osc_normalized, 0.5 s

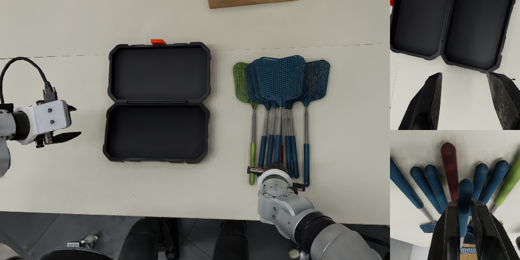R 253 -229 39, 47 -6 -88, 10 99 -1, 12. L 323 166 191, 26 -43 -86, -96 -19 -19, 44. Camera 145 -201 864, 22 17 -96, 2 -98 -17

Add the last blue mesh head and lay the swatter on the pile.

[0.010, 0.007, 0.004, 0.000, -0.009, 0.006, 1.00, -0.072, 0.066, -0.030, -0.154, 0.184, 0.040, -0.20]
